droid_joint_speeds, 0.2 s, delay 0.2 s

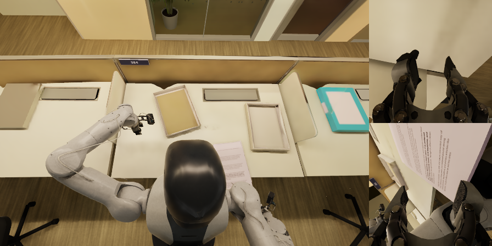R joints -25 82 -46 -133 46 -25 34, 19 -380 93, 71 18 -68, -68 -6 -73, 78. L joints 122 41 -120 -104 -9 -36 -59, 391 305 179, 0 0 -100, -95 -31 0, 40. Camera 80 18 1106, 37 -1 -93, -1 -100 1

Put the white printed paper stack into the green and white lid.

[-0.03, 0.03, 0.00, -0.03, 0.02, 0.03, 0.00, 0.42, 0.00, 0.00, 0.00, 0.00, 0.00, 0.00, 0.00, 0.67]
